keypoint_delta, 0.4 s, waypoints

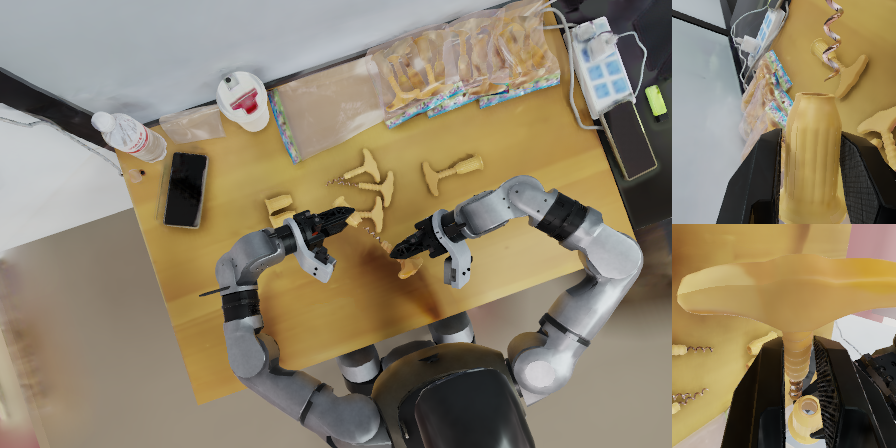R 111 766 -14, -67 65 -36, -59 -76 -28, 12. L 28 784 44, 87 35 35, -14 86 -49, 24. Camera 978, 1 100 4, 100 -1 0

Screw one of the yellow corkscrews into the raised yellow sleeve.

R498494500488483494503501501 L500500500504479512497521488
